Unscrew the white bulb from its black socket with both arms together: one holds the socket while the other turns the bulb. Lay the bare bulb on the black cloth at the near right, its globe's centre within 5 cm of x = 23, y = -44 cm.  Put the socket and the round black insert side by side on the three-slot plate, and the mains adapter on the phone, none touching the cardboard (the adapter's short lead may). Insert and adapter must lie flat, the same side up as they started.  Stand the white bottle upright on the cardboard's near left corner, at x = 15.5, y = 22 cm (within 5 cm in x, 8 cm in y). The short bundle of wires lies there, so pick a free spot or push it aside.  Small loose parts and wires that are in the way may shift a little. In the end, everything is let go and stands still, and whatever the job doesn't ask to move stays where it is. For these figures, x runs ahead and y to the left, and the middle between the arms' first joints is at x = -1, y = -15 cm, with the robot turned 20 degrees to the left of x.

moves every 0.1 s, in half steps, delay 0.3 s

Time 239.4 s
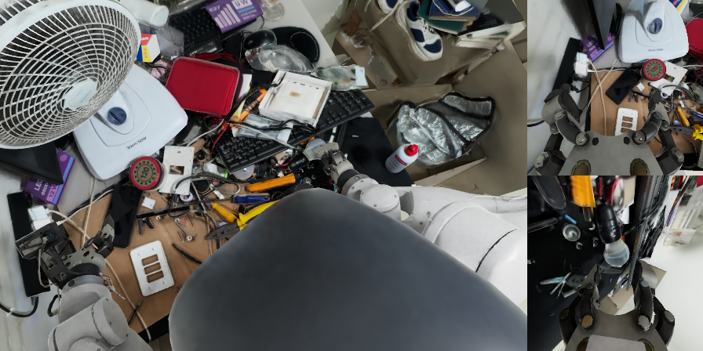C576 R537739315467570563470429563058e632670266 L403705266459558571586498551121e473701165

hold
hold
hold
R499498497
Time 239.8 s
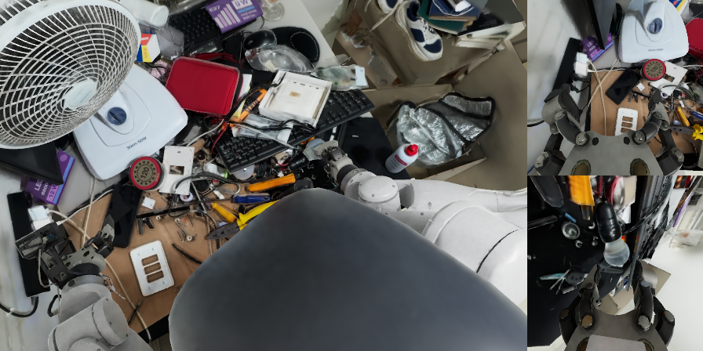C576 R536738316468572561470431566058e631670267 L403705266459558571586498551121e473701165

R498498496
R498498496
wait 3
R500500500
R502502504
R502502504
hold
hold
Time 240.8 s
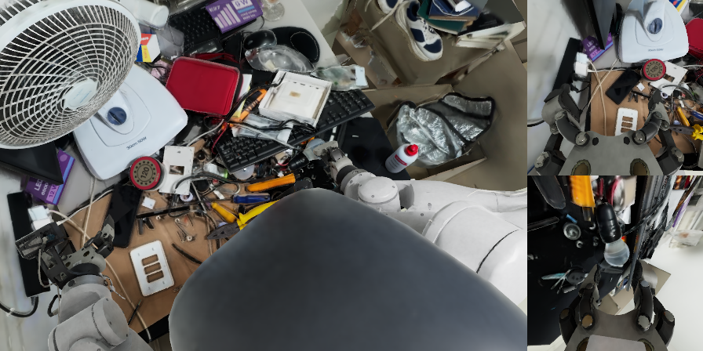C576 R536738316467572561470431566058e631670267 L403705266459558571586498551121e473701165

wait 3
R493518512511500505500
R486536526522500509500
R489538521513500506500
R489528517
R489514517
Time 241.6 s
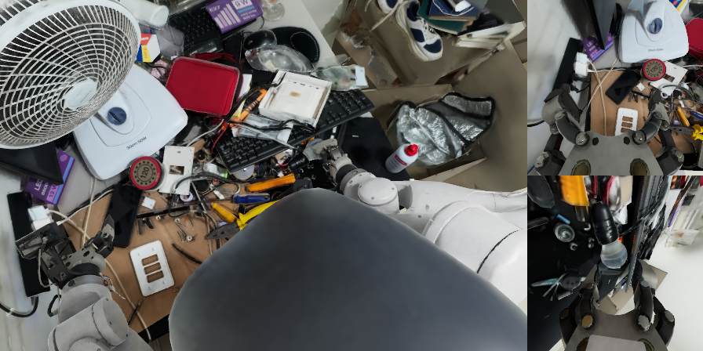C576 R535740319465567565471426561058e631671267 L403705266459558571586498551121e473701165

R493510512
R495504504500500500477
R497502501500500500477
R498500499500500500483
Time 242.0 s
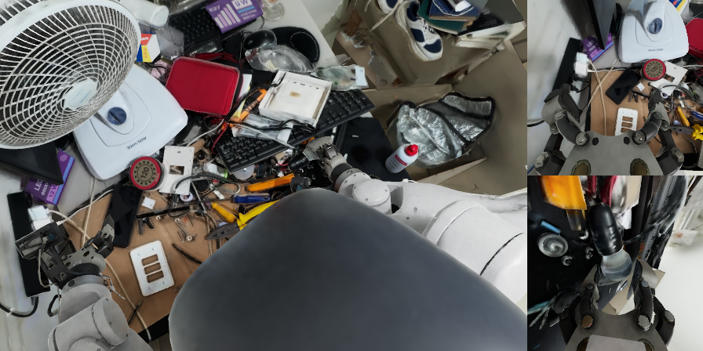C576 R534745322464564568473424558058e628675266 L403705266459558571586498551121e473701165

R498500499500500500483
R498500499500500500483
R501486491498500499490
R502470485497500498490
R497454482484496499490
R491444480474494500490
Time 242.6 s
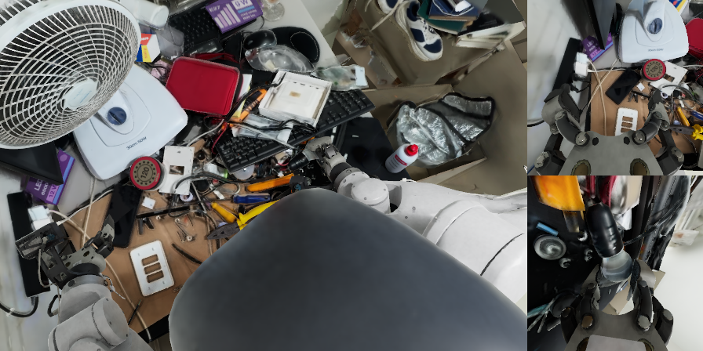C576 R534745322465565567472424559053e628674267 L403705266459558571586498551121e473701165

R481440488479490508490
R476448490482488517490
R485466493481486514490
R490476496479486511490
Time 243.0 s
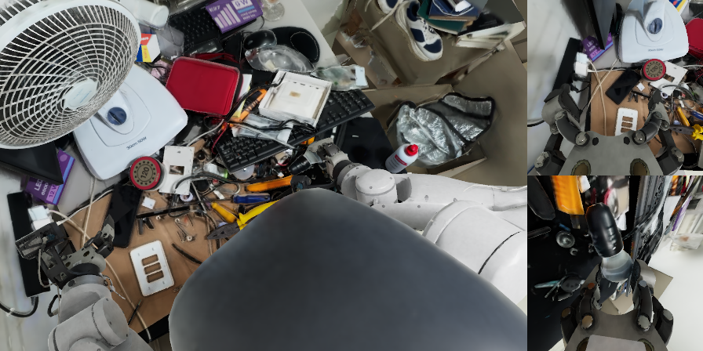C576 R531735317461574555471434569053e631668270 L403705266459558571586498551121e473701165

R497486501490492505490
R501494506
hold
hold
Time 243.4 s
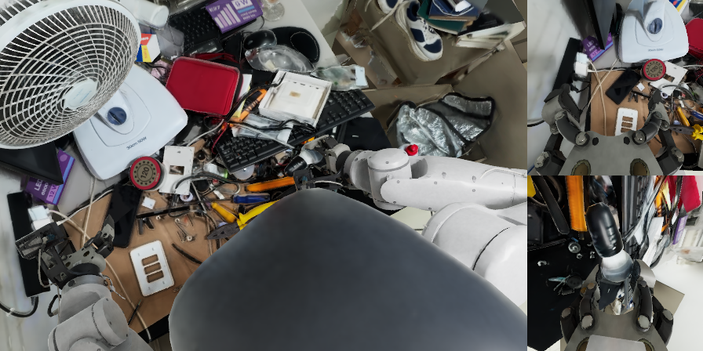C576 R529730316451576542471440575053e634661273 L403705266459558571586498551121e473701165

hold
R490490494485496502490 L500500500500500500460
R478482486470494502490 L500500500500500500460
R475472498471500494490 L500500500500500500460
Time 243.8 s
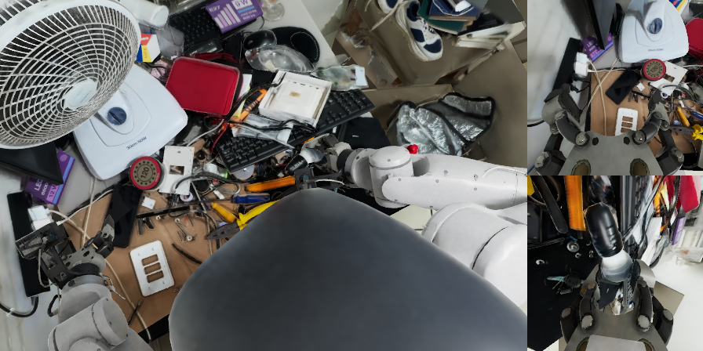C576 R529730316451576542471440575053e634661273 L403705266459558571586498551121e473701165

R477474502474504486490 L500500500500500500470
R473470502484510480490 L500500500500500500482
R471470501493516474490 L500500500500500500493
R455460493502520482490
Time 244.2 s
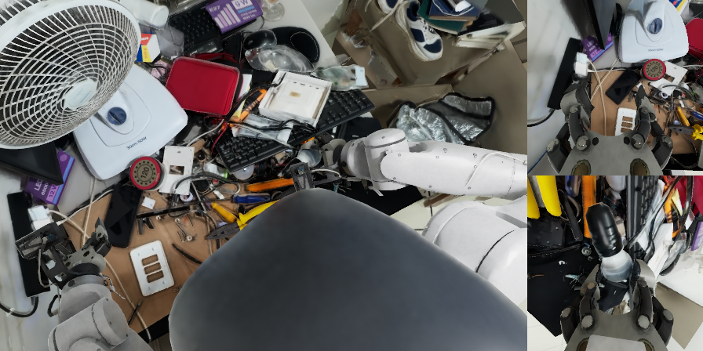C576 R526728312453585523469460586053e630662279 L403705266459558571586498551072e473701165

R436452485507526493490
R426456472502524501490e406480604
R426456475501518503490e408420627
R456466496504514500490e432418597
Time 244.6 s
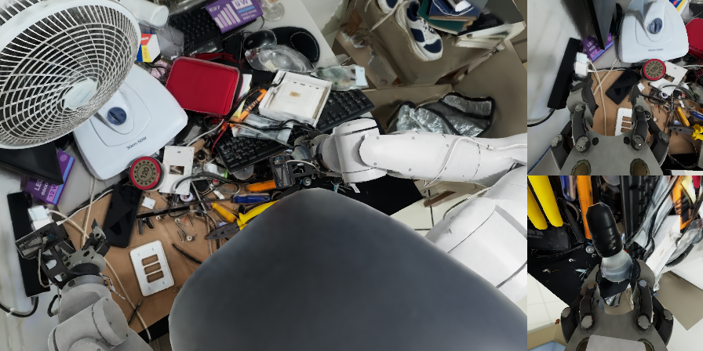C576 R522723311473593525477469592053e617670292 L403705266459558571586498551060e473701165

R454464494499516494490e410406594
R444462488489518491490
R442462491491514492490e397418562
R436462493494512494490e400426543
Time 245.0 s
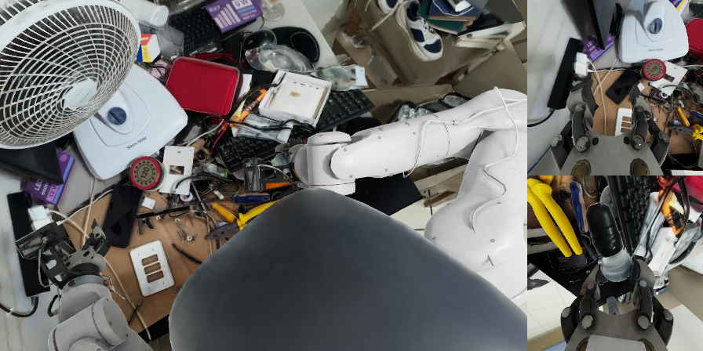C576 R511718304476594525490472596053e601663309 L403705266459558571586498551060e473701165

R438468482488516493490
R443470485490512494490
R443472481488514493490e418454510
R444474476486516491490e419454505
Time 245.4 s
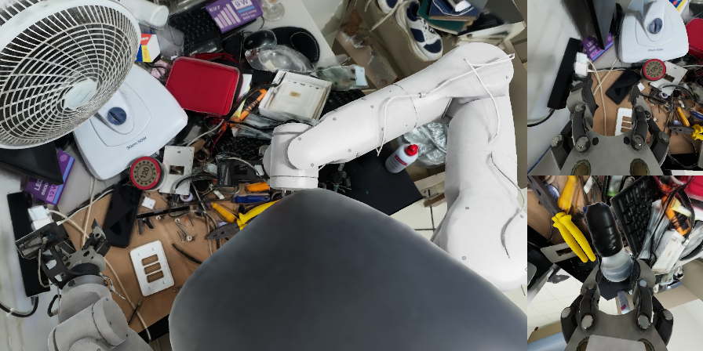C576 R499712300487598516503484599053e579647321 L403705266459558571586498551060e473701165

R445472482490512494490
R466484490495506497490
R473488490495506497490
R475488487492508495490e466466498
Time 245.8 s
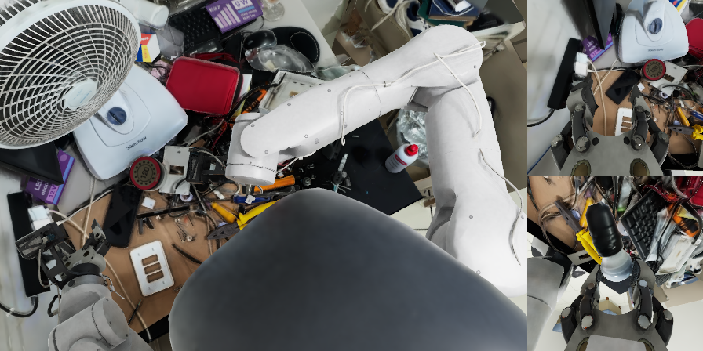C576 R490707296494599508512492599053e566640322 L403705266459558571586498551060e473701165

R474488488493506496490e467462496
R479488496497504498490
R483492497497504498490
R487494494
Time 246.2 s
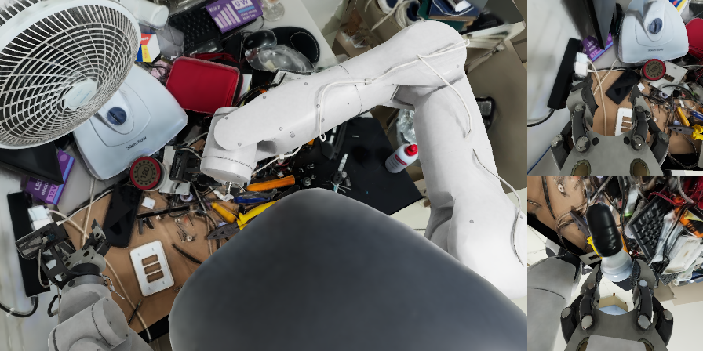C576 R485705293497600503517498599053e559637322 L403705266459558571586498551060e473701165

R488492493498504499490e482464495
R488492493497504498490e483458494
R489492502499504497490
R489494498
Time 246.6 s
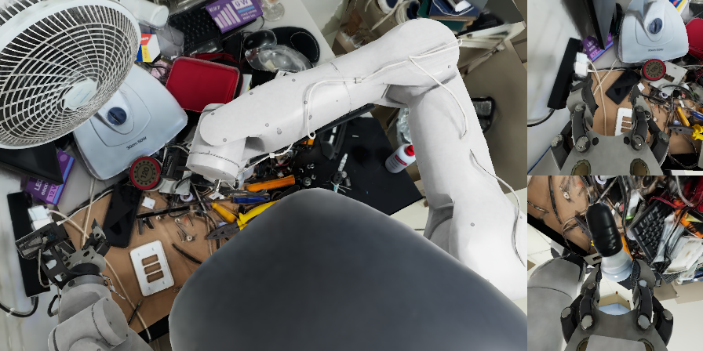C576 R482704292499600500520500598053e555634321 L403705266459558571586498551060e473701165

R493496496e490480496
R497498498e495482497
R498498503
hold
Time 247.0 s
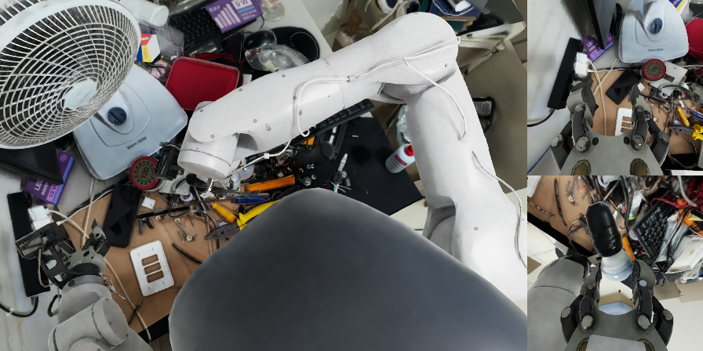C576 R480703291500600498522502597053e552629320 L403705266459558571586498551060e473701165

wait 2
L503502502501500498500e500500500
L514506509504502493500e501500498
L529512518508506484500e503500499
L544520523509506475500e503500499
L556522528512506470500e506500499
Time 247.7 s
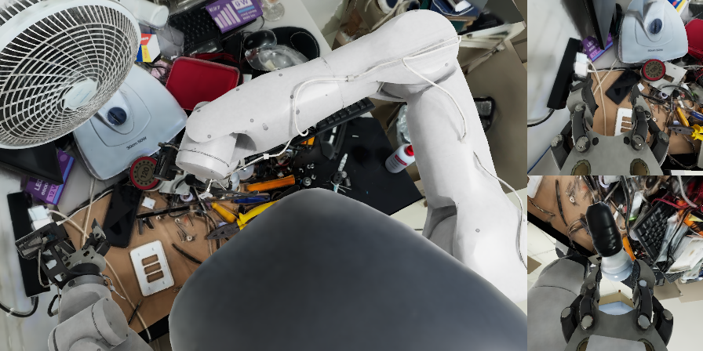C576 R479703291500600499522501597053e552627320 L404705267460558571586496551060e473701165

L567522533515510465500e507500497
L574522533515510457500e507500497
L578518533517510451500e507500497
L586512533518510450500e509500496
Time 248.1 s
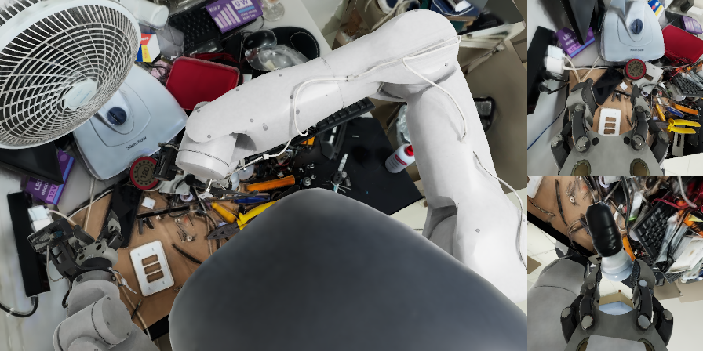C576 R479703291500600499522501597053e552627320 L416708273478557579585472544060e474701165

L584508527517508447500e509500496
L586500526515508443500e509500496
L580496520512508444500e507500497
L576490518514508445500e508500495
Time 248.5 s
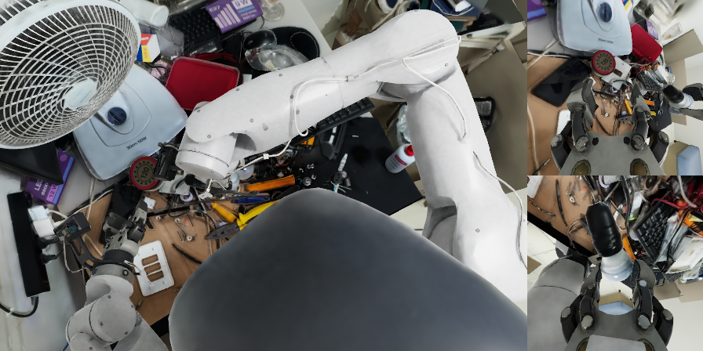C576 R479703291500600499522501597053e552627320 L433709280504549587571437532060e475701164

L568486512513506446500e510500495
L560486510509506449500e509500496
L551482506508506450500e507500497
L543482503506504457500e507500497
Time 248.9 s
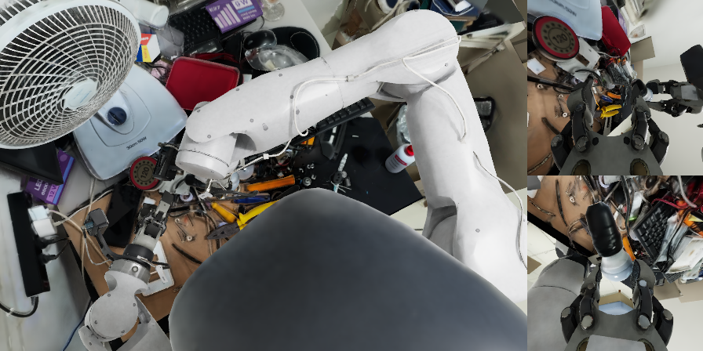C576 R479703291500600499522501597053e552627320 L448706284526533591540411521060e477700163

L534486502505504463500e507500497
L527488503503504469500e506500499
L518492502502502478500e504500498
L512496500501500487500e504500498
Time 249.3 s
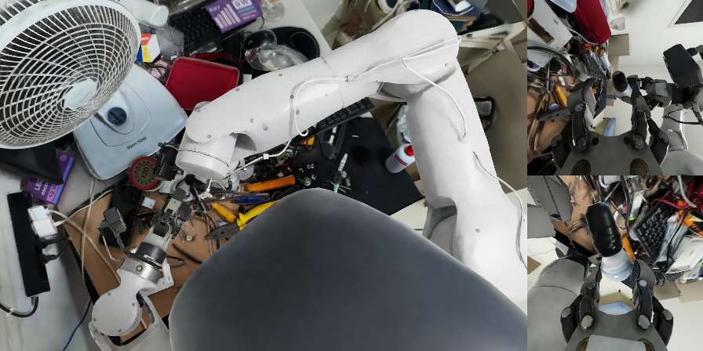C576 R479703291500600499522501597053e552627320 L457702285538518591510402515060e478700163

L506502499e503500499
hold
hold
hold
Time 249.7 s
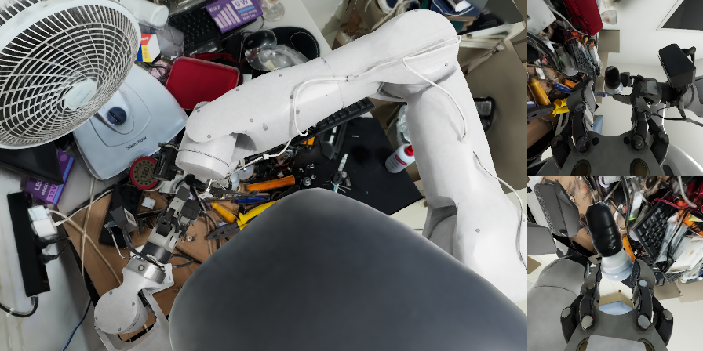C576 R479703291500600499522501597053e552627320 L460700285540512591500401513060e478700163

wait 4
L507504519500502500500
L512506534500504500500
L513502536
L506500528
L508500521502502501500
L507500519
